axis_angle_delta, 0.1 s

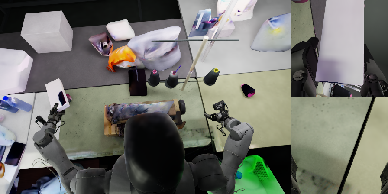R 356 -453 205, 76 29 -59, 36 -93 0, 121. L 487 581 188, 94 -11 -32, 34 11 94, 49. Camera 46 8 1277, 38 -3 -92, -10 -100 -1

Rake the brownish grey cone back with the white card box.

left position: 3.6 -1.0 -0.8; rotation: -0.32 -0.32 0.89 1.6; gripper: 0.7
